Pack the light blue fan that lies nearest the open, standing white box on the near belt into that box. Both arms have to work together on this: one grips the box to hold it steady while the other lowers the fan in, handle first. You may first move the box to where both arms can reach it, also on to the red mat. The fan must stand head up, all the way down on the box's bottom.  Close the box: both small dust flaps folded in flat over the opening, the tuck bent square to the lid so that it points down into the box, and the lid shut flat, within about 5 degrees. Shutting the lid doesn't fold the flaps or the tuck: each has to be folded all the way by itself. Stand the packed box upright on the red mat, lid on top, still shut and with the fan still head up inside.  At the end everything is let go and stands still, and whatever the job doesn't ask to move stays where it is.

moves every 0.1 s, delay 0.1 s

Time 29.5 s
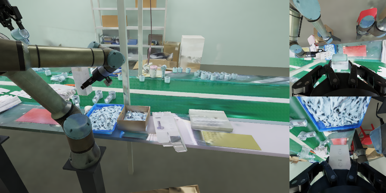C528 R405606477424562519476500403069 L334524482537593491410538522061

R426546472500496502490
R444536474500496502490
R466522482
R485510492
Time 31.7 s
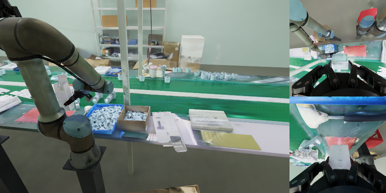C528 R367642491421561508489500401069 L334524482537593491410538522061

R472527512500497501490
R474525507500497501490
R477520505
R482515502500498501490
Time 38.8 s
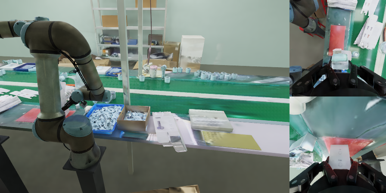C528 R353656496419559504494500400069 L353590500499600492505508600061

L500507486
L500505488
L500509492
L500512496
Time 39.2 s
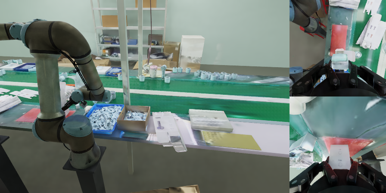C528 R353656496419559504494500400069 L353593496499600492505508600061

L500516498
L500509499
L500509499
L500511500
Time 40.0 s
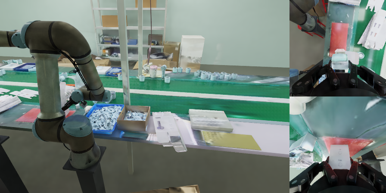C528 R353656496419559504494500400069 L353603495499600492505508600061

L500516500
L500514500
L500514500
L501514500
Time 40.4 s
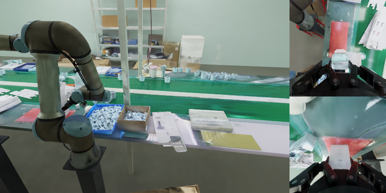C528 R353656496419559504494500400069 L353608495499600492505508600061

L501517500
L500516500
L500517499
L500516500
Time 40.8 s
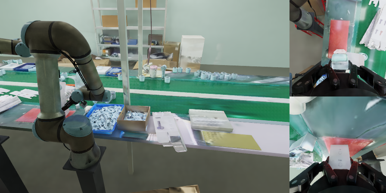C528 R353656496419559504494500400069 L353614495499600492505508600061

L500517500
L500513500
L500511500
L501510500
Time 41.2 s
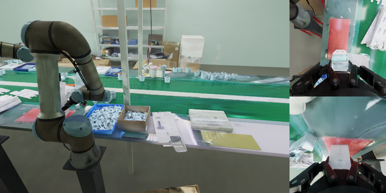C528 R353656496419559504494500400069 L353619495499600492505508600061

L500511500
L500511500
L500510500
L500510500
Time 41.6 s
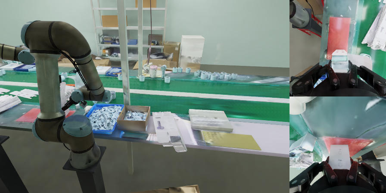C528 R353656496419559504494500400069 L353623495499600492505508600061

L500510500
L500511500
L500509500
L500507500
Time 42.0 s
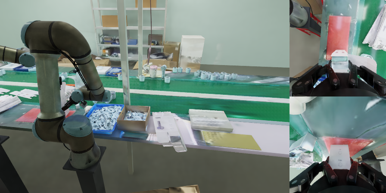C528 R353656496419559504494500400069 L353627495499600492505508600061

L500503500
hold
L500500500500500500514
L500500500500500500506
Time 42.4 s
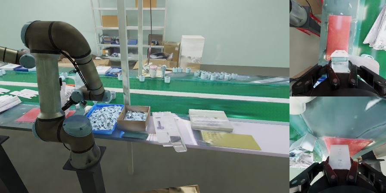C528 R353656496419559504494500400069 L353628495499600492505508600061

L500500500500500500506
hold
L500491500
L500482499
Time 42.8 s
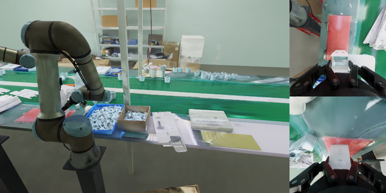C528 R353657496420559504494500400069 L353628495499600492505508600066

L501466502505500499500
L501457504509500499500
L501460513508501499500
L501469519503500500500
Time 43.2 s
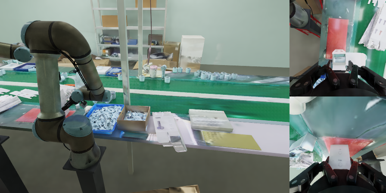C528 R353656496419559504494500400069 L353616496500600498505502600066

L501476525
L502476525
L501485516
L501494506
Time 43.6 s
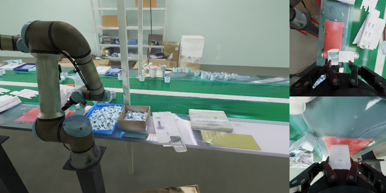C528 R353656496419559504494500400069 L353607504500600500505501600066

L500500500
hold
L500503505495501500495
L500506509489501500495
L501507512486500500495
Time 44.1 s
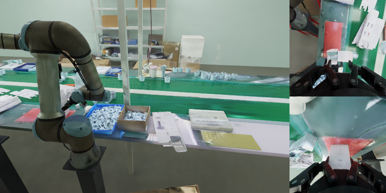C528 R353656496419559504494500400069 L353607506500600496506504600064

L501506511486500501494
L501507512485500501494
L501507512486500501495
L501507512486500500494
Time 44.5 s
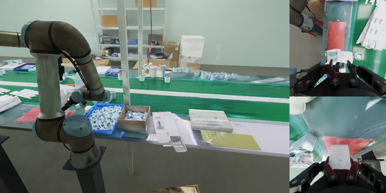C528 R353656496419559504494500400069 L354609510499597477506523597056

L501506512486500501494
L500506512486500501494
L501507512486500501495
L501507512485500500495
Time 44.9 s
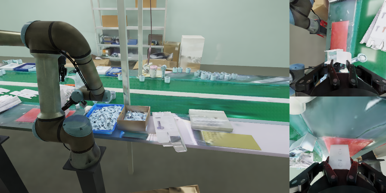C528 R353656496419559504494500400069 L354611514497592461505540592050

L501507512486500500500
L500507512486500501494
L501507512486500501494
L501506512486500501495
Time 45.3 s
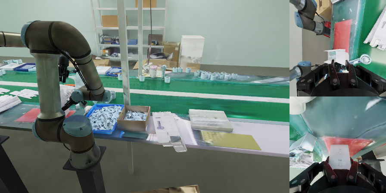C528 R353656496419559504494500400069 L354614519497583445505556583042

L501506512486499500495
L501507513485500500495
L501507512486500500494
L501507512486500501494
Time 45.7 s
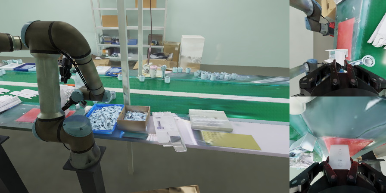C528 R353656496419559504494500400069 L354616523496571430504570571034

L500507512486500501494
L501507513486500501495
L500508503492500500500
L500509494497500500500
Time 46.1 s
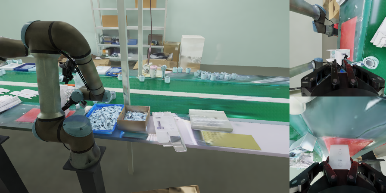C528 R353656496419559504494500400069 L355619527495558419503581558028

L499511487
L501509487
L500508489
L500507488500499500478
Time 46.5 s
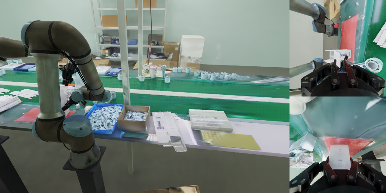C528 R353656496419559504494500400069 L354623523495557418503582557028

L500507488500499500478
L501505491500500500480
L501501496500500500493
L500499500
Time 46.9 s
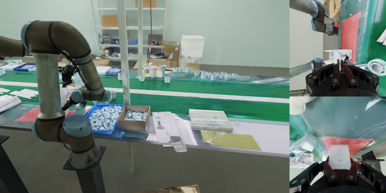C528 R353657496420559504494500400069 L354625520496557418503582557007

L500496499508501499500
L500492499517501499500
L500490497523501499500
L500489496523500499500
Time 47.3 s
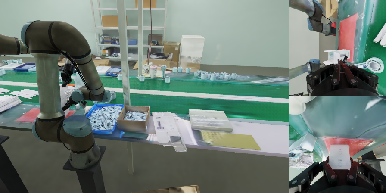C528 R353656496419559504494500400069 L354624520496567426504574567003

L500490496522500499497
L500490496522500499514
L500491495522500499500
L500491495523500499500
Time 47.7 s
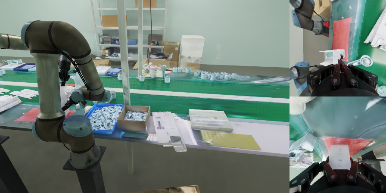C528 R353656496419559504494500400069 L354621518497585448505553585008

L500491495523500498489
L501491495522500498487
L500492494522500498488
L500492493522500499500
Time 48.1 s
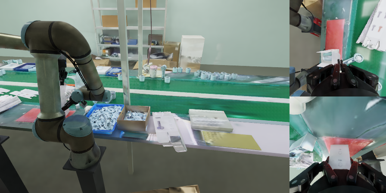C528 R353656496419559504494500400069 L354618516499597474506526596004

L500493493523500499500
L500493493522500499500
L500495495522500499496
L500497497522500499514
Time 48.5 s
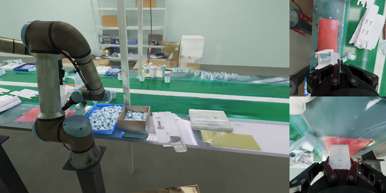C528 R353656496419559504494500400069 L354616514500600502506498600004

L501499499523500499500
L500499499523500498500
L500499499522500498489
L500499499522500498486
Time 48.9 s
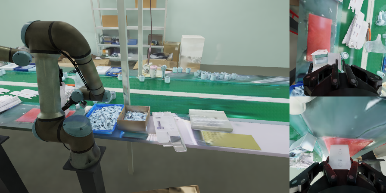C528 R353656496419559504494500400069 L354616514502595531506469595018

L501499499522500499487
L501499499522500499500
L500499499522500499500
L500499499522500498500
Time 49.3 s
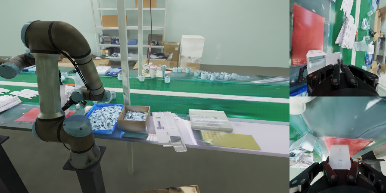C528 R353656496419559504494500400069 L354616513503583556505444583004

L500500500522500498496
L501500500522500498514
L501500499522500499500
L500500499523500499500
